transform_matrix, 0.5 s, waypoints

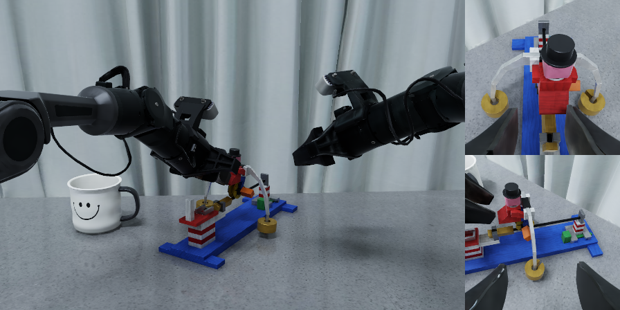R 460 -117 168, 66 58 -48, 67 -75 1, 52. L 505 37 117, 65 -46 -61, -58 -82 0, 37. Camera -287 31 369, 96 -3 -27, -3 -100 0
right matrix: 0.353 0.666 0.657 0.460 0.328 -0.746 0.580 -0.117 0.876 0.010 -0.482 0.168; gripper: 0.052
left matrix: 0.495 -0.577 0.650 0.505 -0.351 -0.817 -0.458 0.037 0.795 -0.001 -0.607 0.117; gripper: 0.037

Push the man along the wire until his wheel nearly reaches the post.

right matrix: 0.353 0.666 0.657 0.460 0.328 -0.746 0.580 -0.117 0.876 0.011 -0.481 0.168; gripper: 0.053
left matrix: 0.482 -0.559 0.675 0.510 -0.324 -0.829 -0.456 0.051 0.814 0.001 -0.581 0.115; gripper: 0.038
